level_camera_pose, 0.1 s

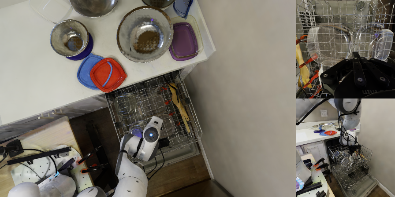R 27 1216 -67, 3 100 1, -94 3 -34, 0. Camera 979, 0 99 11, 100 0 0
R507804233503600501406503466000

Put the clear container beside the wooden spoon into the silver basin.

R507805233503600501406503466000
